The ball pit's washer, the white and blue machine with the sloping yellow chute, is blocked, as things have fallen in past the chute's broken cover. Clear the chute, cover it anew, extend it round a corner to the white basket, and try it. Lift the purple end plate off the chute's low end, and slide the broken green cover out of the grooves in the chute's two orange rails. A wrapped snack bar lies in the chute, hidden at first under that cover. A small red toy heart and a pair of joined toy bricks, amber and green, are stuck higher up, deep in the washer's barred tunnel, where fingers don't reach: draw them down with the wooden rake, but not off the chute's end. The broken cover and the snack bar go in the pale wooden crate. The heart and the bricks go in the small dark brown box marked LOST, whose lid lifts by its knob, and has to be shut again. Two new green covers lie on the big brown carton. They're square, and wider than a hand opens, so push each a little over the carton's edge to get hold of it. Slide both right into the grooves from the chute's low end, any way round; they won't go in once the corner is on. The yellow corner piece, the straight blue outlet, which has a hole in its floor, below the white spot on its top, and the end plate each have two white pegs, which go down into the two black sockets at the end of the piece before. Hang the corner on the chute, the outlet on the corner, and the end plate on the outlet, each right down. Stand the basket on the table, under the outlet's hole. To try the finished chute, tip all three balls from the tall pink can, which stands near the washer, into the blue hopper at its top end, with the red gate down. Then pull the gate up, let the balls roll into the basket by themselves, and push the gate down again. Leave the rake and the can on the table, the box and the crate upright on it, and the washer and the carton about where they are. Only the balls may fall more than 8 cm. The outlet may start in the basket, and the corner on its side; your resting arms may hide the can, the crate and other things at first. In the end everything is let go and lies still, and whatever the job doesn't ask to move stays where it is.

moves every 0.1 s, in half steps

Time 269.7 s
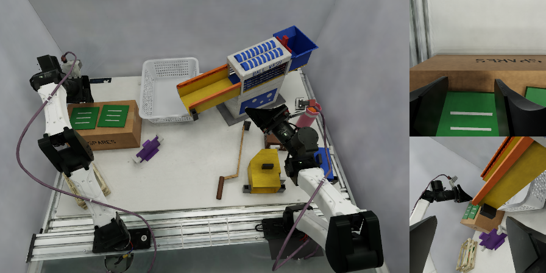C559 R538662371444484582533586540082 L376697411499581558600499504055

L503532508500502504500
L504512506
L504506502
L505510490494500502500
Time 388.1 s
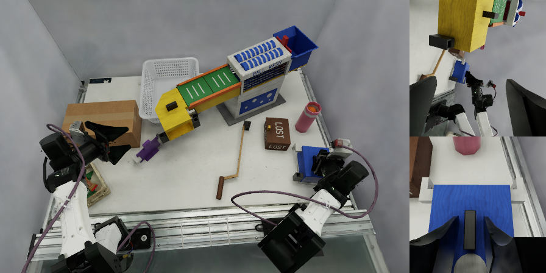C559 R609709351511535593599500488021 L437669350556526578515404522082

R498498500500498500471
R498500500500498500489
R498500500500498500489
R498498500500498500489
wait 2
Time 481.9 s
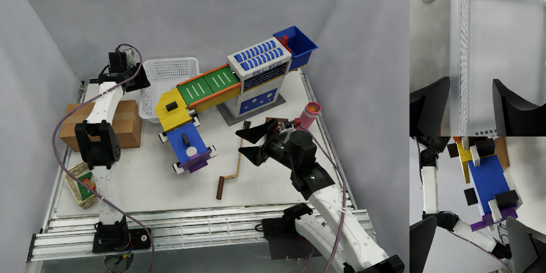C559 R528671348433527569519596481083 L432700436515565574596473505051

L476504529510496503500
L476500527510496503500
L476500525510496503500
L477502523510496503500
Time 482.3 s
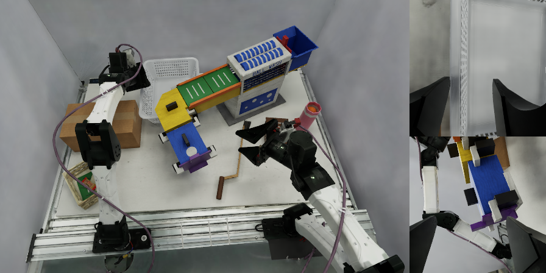C559 R528671348433527569519596481083 L432700436514565575596473505051

L477502523508496503500
L477502521508496503500
L477496523508496503500
L477496523508496503500
L477496523508498503500
L479496523508498503500
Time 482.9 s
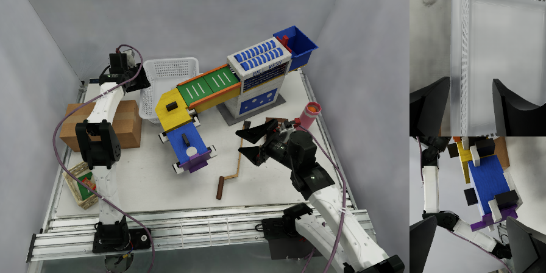C559 R528671348433527569519596481083 L432701436514565575596473505051

L479494523508498503500
L479494523510498503500
L479492523510498503500
L479490523510498503500
L477490523510498503500
L477490523510498503500
L479490523510498503500
L479490523510498503500
L479490523510498503500
L479490523510498503500
L479490523510498503500
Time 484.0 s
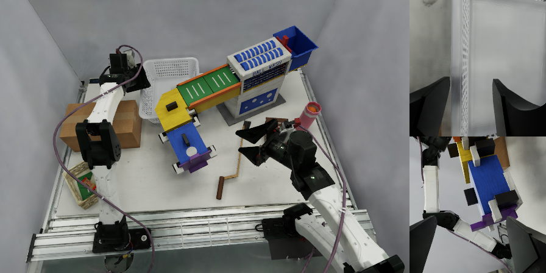C559 R528671348433527569519596481083 L432701437514565575596473505051

L479490521510498503500
L483490517508498501500
L489486513506498500500
L497484510506500500500
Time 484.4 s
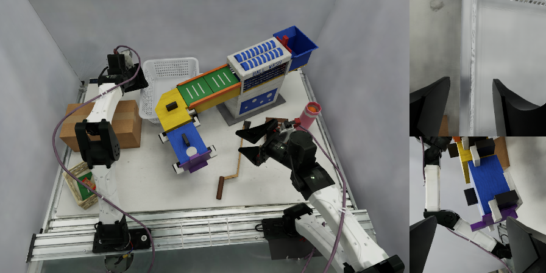C559 R528671348433527569519596481083 L429702438513564576596474506051

L501484510
L501486508
L501486508
L503500514
L507512520
L507512520
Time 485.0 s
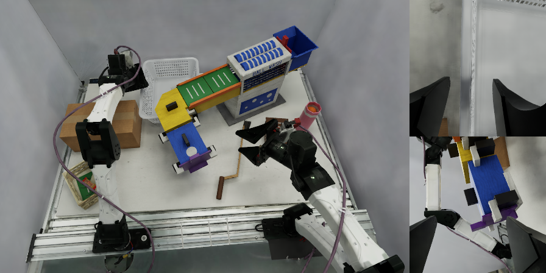C559 R528671348433527569519596481083 L429703439513563576596474506051

L507516520
L507510520
L509502523508500501500
L509498521508500501500
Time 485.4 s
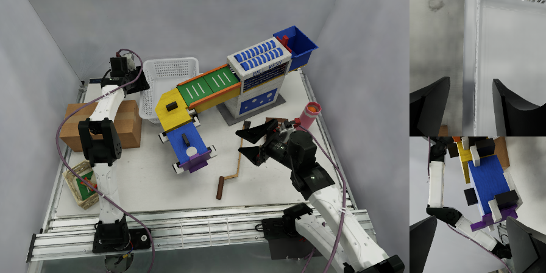C559 R528671348433527569519596481083 L429708440513564576596474506051

L509498519506500500500
L509498519
L511498519
L511500517
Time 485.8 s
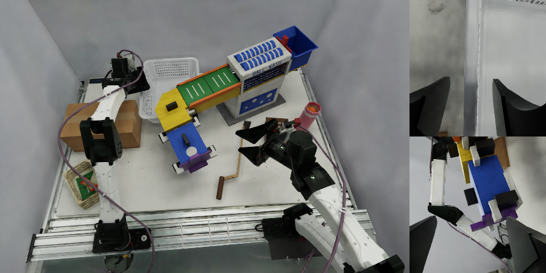C559 R528671348433527569519596481083 L429711442513564576596474506051

L511500515
L511494513
L511488513506500500500
L511486511506500500500
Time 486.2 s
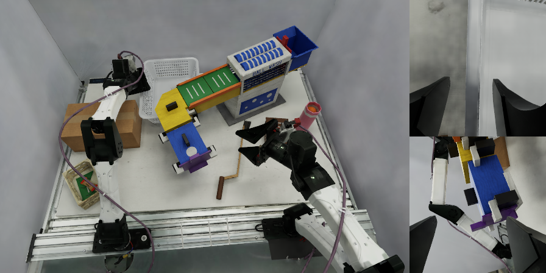C559 R528671348433527569519596481083 L429712443512564576596474506051

L511484511506500500500
L513484511
L513486509
L513486509
L513486509
L513486509
L514486507
L514486507
L514486507
L514486507
L514486507
L514486507
L514486507
L514486507
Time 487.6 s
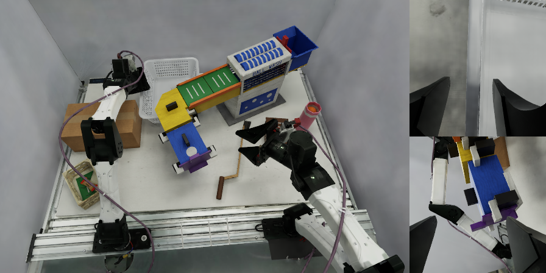C559 R528671348433527569519596481083 L429712443512563576597475506051

L512488507
L512490505
L514490505
L514490505
L514490505
L514490505
L514490505
L510490505
L508492504
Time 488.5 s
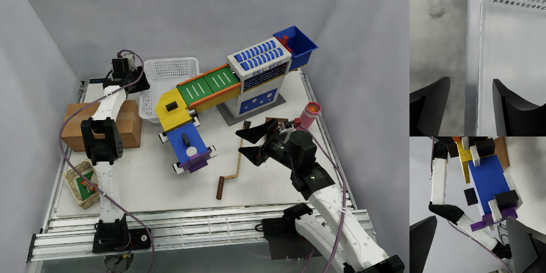C559 R528671348433527569519596481083 L429711444512563577597475506051

L506496502
hold
hold
hold
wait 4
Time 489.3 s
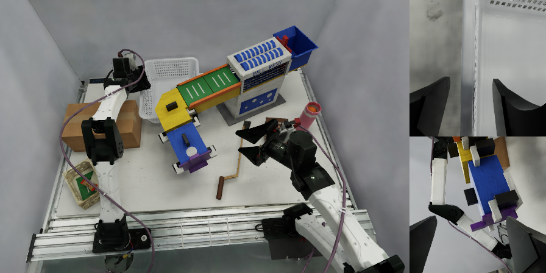C559 R528671348433527569519596481083 L430710444512562577597475505051

L500502500500500500460
L500502500500500500460
L500502500500500500460
L500502500500500500486
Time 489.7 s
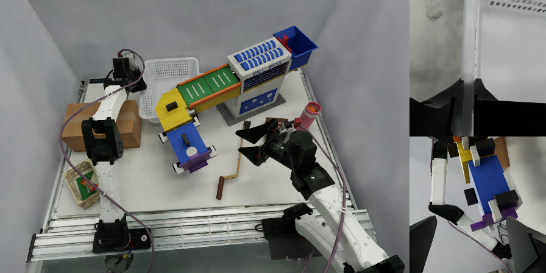C559 R528671348433527569519596481083 L430710444512562578596474506012

L500502500500502500488
L500502500500502500489
L512494495500502500489
L527486492
L539484482
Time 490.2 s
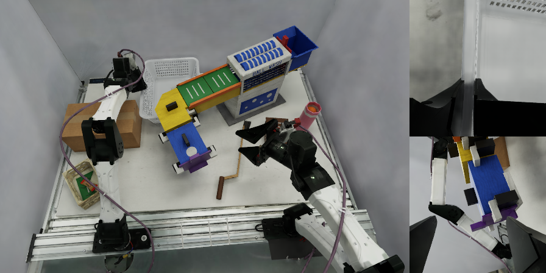C559 R528671348433527569519596481083 L430710444512562578596473507012

L550482475
L555482461500504502490
L551482449500506504490
L544484439498508506490
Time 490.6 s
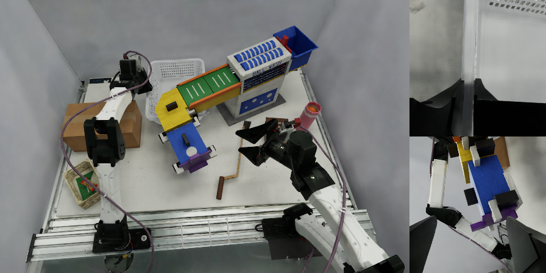C559 R528671348433527569519596481083 L437710442513561578596472506011

L534484434498508506490
L524484431498508506490
L519484429498510506490
L515486427500510506490
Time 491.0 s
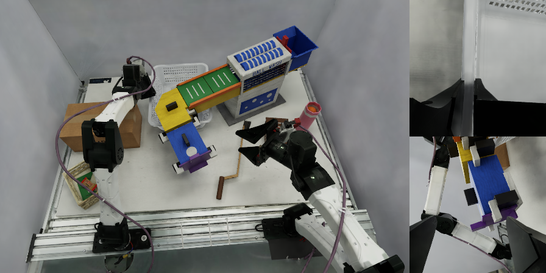C559 R528671348433527569519596481083 L441710434514561578596472505011

L511486425500510506490
L509486424500510506490
L509486424500510506490
L509486426500510506490
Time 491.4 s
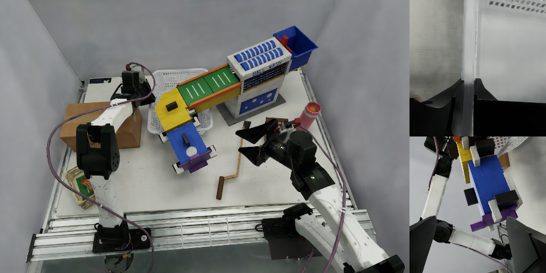C559 R528671348433527569519596481083 L442710425515562577596472504011

L509486424500510506490
L509486424500510506490
L509488424500510506490
L507488424500510504490
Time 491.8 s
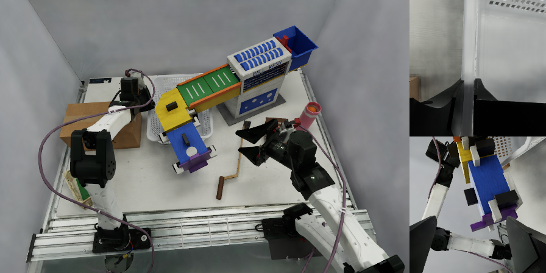C559 R528671348433527569519596481083 L442710416515562577596472503011

L507488424500510504490
L509490424502510504490
L509490424502508506490
L511490425502508506490
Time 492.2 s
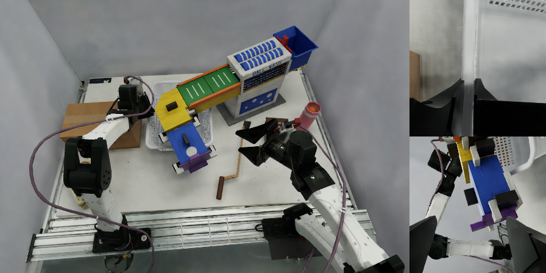C559 R528671348433527569519596481083 L443710407516562577596472503011

L511490427502510506490
L511490427502508504490
L509490428502508504490
L509492428502508504490
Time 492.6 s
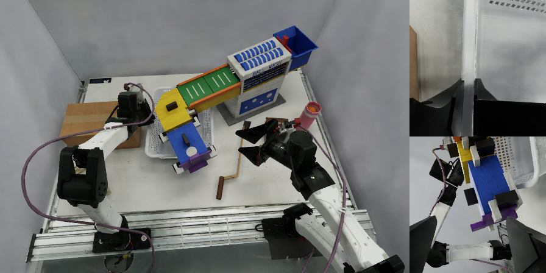C559 R528671348433527569519596481083 L444709399517562576596473501011

L511492429502508504490
L511492429502506504490
L511492429502506504490
L511494429502506502490
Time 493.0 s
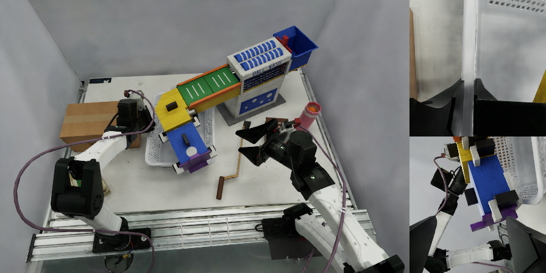C559 R528671348433527569519596481083 L446709390518562576596473500011

L509494428502506502490
L509496428
L508496430
L508496430
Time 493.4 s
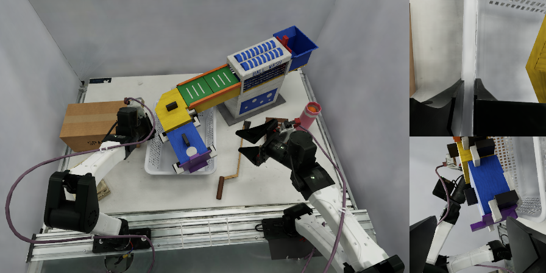C559 R528671348433527569519596481083 L447709381518562576596473499011

L508496430
L507496428
L507498428
L507500428
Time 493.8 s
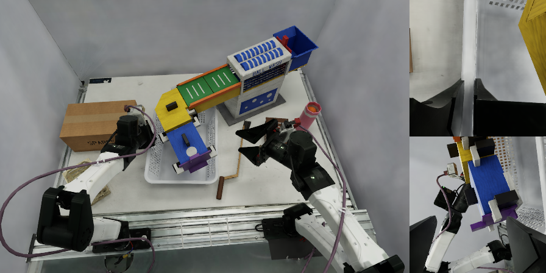C559 R528671348433527569519596481083 L448708373519562576597474498011

L504502434
L503502446
L501506454
L501506458
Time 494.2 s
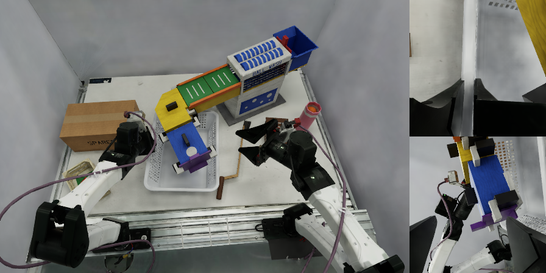C559 R528671348433527569519596481083 L449708367518561577597475497011

L501508460
L501510460
L500508468
L500514474
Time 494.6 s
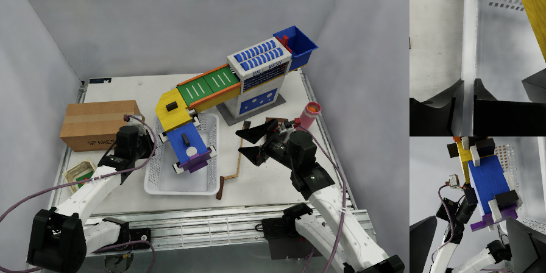C559 R528671348433527569519596481083 L449708364519561577597474497011

L499520478
L499524480
L499522482
L499518482
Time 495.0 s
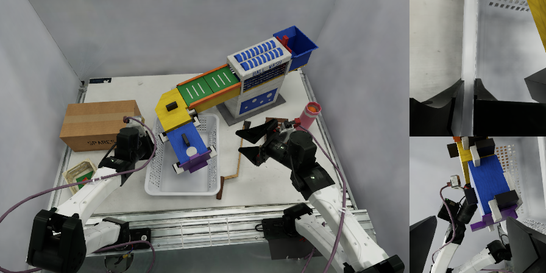C559 R528671348433527569519596481083 L449709363519561577596473498011

L499516482
L499516484
L497516484498504504490
L497516484498504504490
L497514484498504504490
L497514484498504504490
L497514484498504504490
L497514484498504504490
L497514484498504504490
L497514484498504504490
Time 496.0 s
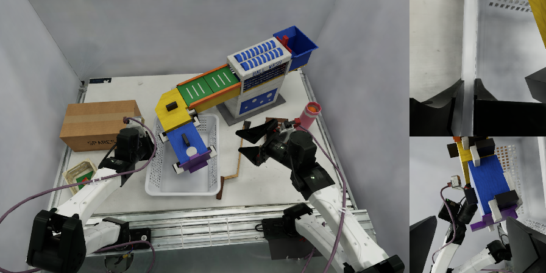C559 R528671348433527569519596481083 L449709363519561577596472498011

L499514486498504504490
L499512488496504504490
L499510492496504504490
L499510492496504506490
L498510494496504506490
L499510492496504506490
L499510492496504506490
L501510492496504504490
L498510494496504506490
L499510492496504506490
L499510492496504506490
L499510492496504506490
L499510492496504506490
L498510494496504504534
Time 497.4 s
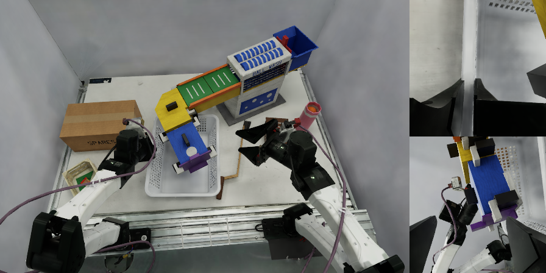C559 R528671348433527569519596481083 L449710362519561577596472498012

L500510494496504504534
L497490486496502504530
L497468478
R518510507504500492500 L496446472
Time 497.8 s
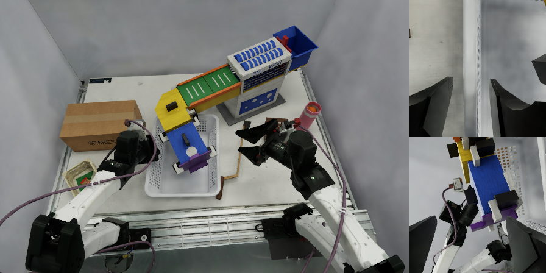C559 R528671348433527569519596481083 L449710359519563575597477495044

R535518514509498485500 L494424472500496494500
R559532520516498475500 L492412475503496492500
R569544518518492467500 L488412475501496490500
R560548510516488465500 L488426475499496490500
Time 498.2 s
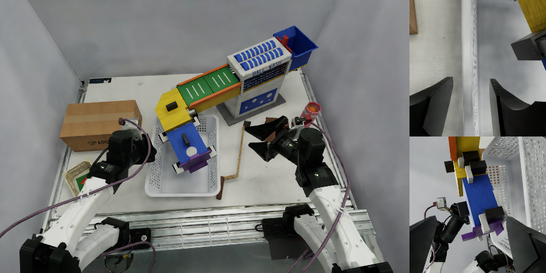C559 R539673353440527575527595487083 L448700354520561576597477494044

R558554504516484465500 L480440467497502484539
R558554498518480465500 L471448458498508476539
R562552496520480467500 L469450454500514470529
R565556494522480467500 L481450453506520466500
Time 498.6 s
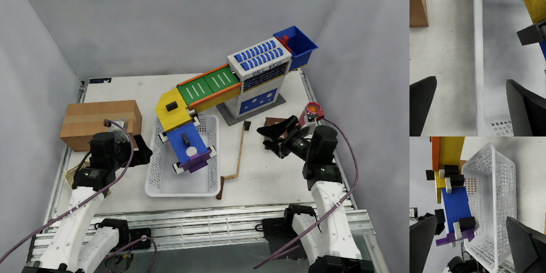C559 R549677356443529577540591495083 L441695350523560576596472494082

R563560492524478469500 L499454452510526467500
R561558490524478471500 L507460454512530467500
R563554494528480474500 L511464453516530467500
R560550498534478474500 L515470449518530467500
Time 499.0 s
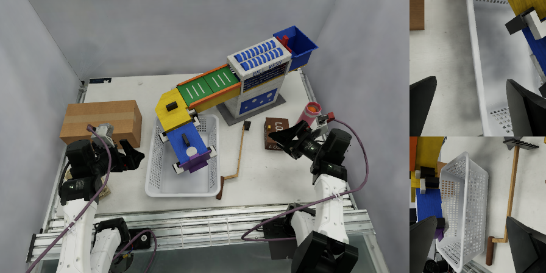C559 R563686358446530579554584505083 L437688343536549579591462482082

R552544497534480476500 L519472451518528469500
R556538506538480472500 L523468453520528471500
R558532510542482471500 L525466459520526473500
R547524511540484474500 L524474465516522475500
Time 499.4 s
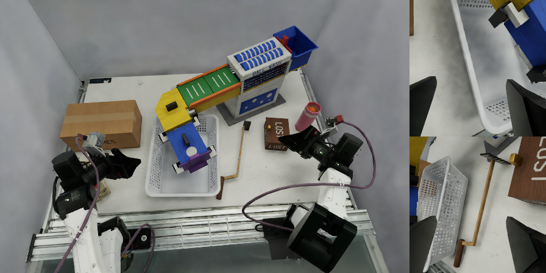C559 R575692360447525581563576518083 L437684338546536581586458470082

R551522517540484472500 L524478471511520479500
R555516523542486469500 L522480475509518481500
R547510523538488472500 L517484481505514482500
R554502531538490470500 L515488485501510482500
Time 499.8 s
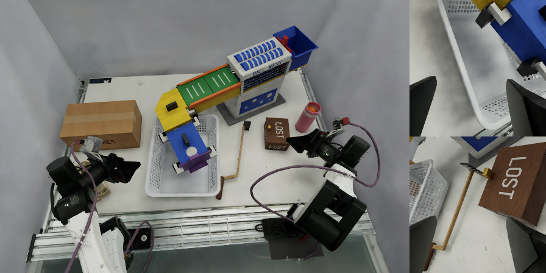C559 R583697363448520583570566527083 L438682336552529581583458462082

R558494538540490466500 L515492489497506484500
R552492533536490470500 L513494491495504486500
R561488542536492466500 L508496493495504486500
R565480546540492462500 L508496493495502486500
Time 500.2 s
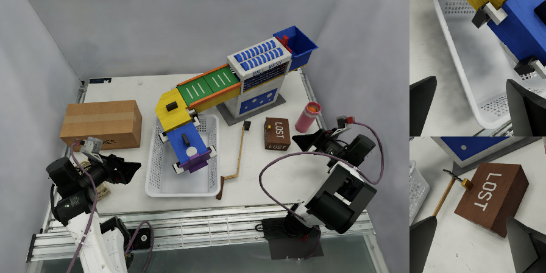C559 R592699369449515585578551537083 L438681335553527580582458460082

R559480544536494466500 L508496495493502486500
R563488548536494466500 L506496494493502486500
R563490550534496464500 L506496494493502486500
R559490550532494466500 L506496494493502486500
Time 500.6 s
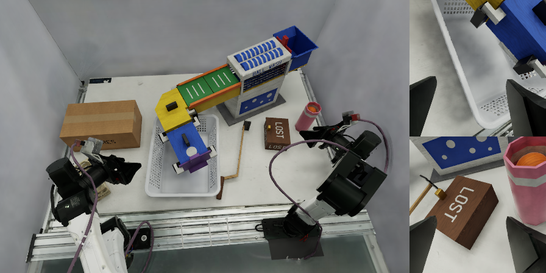C559 R602700377451510586584533544083 L439681335554527580581458459082

R559498556532496466500 L506496494493502486500
R554506558532496466500 L506496494493500486500
R548510557532496468500 L506496494493500486500
R535516554528496472500 L506496494493500486500
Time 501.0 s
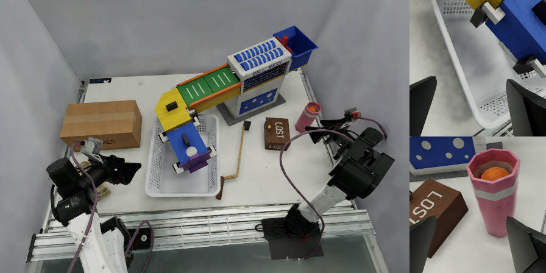C559 R610703385452506587587517547083 L439681335554527580581458459082

R519512547524498475500 L506496496493500486500
R511510541519498479500 L504496496493500486500
R506510536515500483500 L504496496495500488500
R506510532513500487500 L504496496495500488500
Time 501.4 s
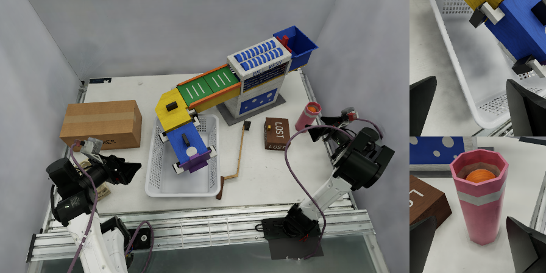C559 R612706390451503587587506549083 L439681335554527580581458459082

R506508526509502491500 L504496496495500490500
R505508522506502492500 L504496496495500490500
R501508520504500494500 L504496496495500490500
R499512520 L504496496495500490500
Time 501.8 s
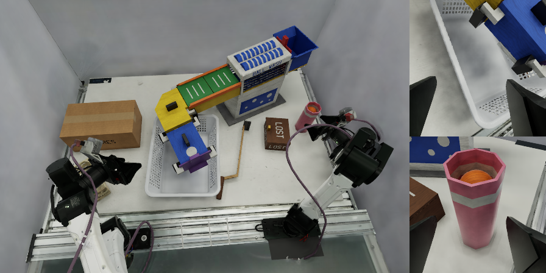C559 R612708392451502587587501549083 L439681335554527580581457459082

R497516520 L504496496495500490500
R497516518 L504496496495500490500
R497510514 L502498498497500492500
R499504512
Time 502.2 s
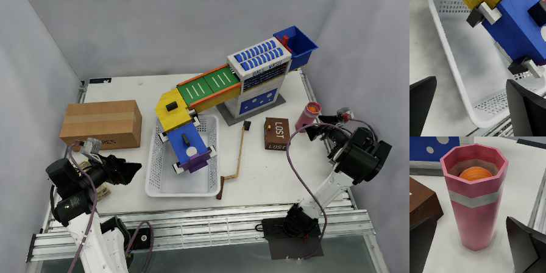C559 R612710393451502587587501549083 L439681334555526579579454460082

R501502510
R501502508
R501502508
R499504508
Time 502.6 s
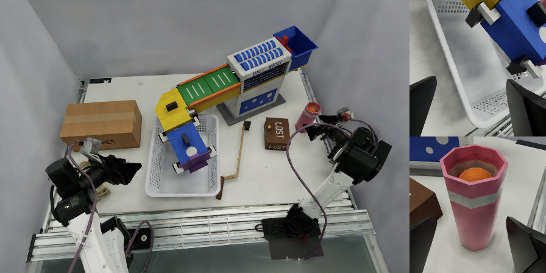C559 R612709393451502587587500549083 L440680334555526579579453460082

R499504508
R499502508
R499504508
R499504508
R499504508
R499504508
R499504508
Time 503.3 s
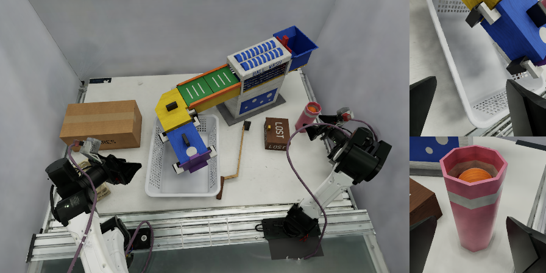C559 R612709393451502587587500549083 L440681334555526579579452461082

R499504508
R502504506
R502504502
hold
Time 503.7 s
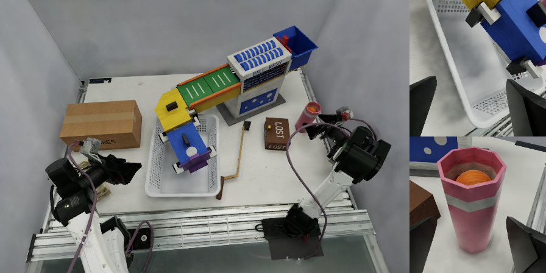C559 R612709394451502587587499549083 L440681334555526579579452461082

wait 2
R496516508
R491528515498502502500
R487540523
R486540527
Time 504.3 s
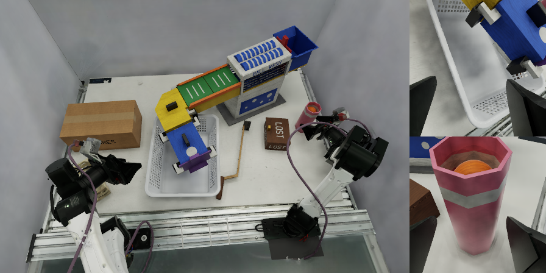C559 R610715396451503587587502549083 L440681334555526579579452461082

R493524522504504498500
R497514520506504496500
R497508516506504496500
R497508516506502496500
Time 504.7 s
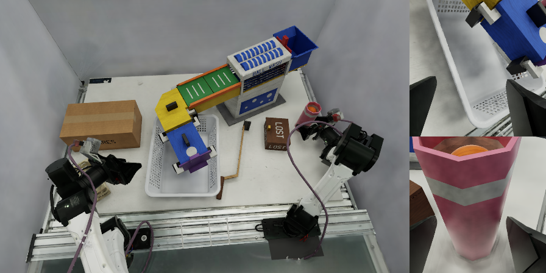C559 R609719399452503588588501548083 L440681334555526579579452461082

R497506512
R497504512
R497504510
R495502510
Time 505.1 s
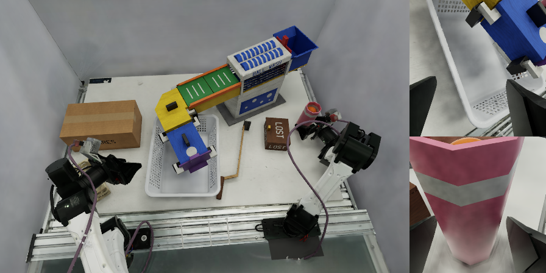C559 R609721400452503588588500548083 L440681334555526579579452461082

R495504510
R496506508
R497502508
R498498504
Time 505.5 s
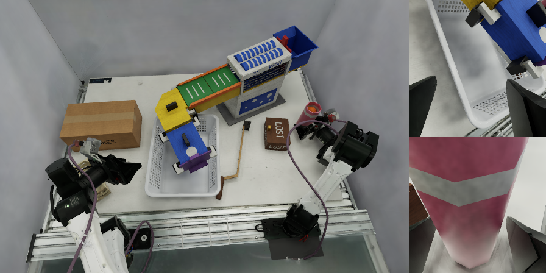C559 R608723402452503588588500548083 L440681334555526579579452460082

R498496502
R498492502
R498494502
R498494500
R498494500
R498494500
R498494500
R498494500
R498494500
